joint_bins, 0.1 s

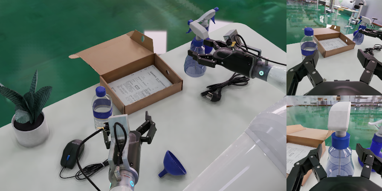R joints 52 -67 -24 34 4 -38 -64, 641 -259 120, 97 21 -13, 21 -98 -1, 79. L joints -50 32 69 -71 -35 46 62, 472 151 181, 75 -64 -18, -61 -77 20, 89. Camera -162 590 1050, 56 -42 -72, -61 -79 0

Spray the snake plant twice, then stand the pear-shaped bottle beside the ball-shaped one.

121 130 131 139 129 132 127 214 128 128 128 128 128 128 128 241
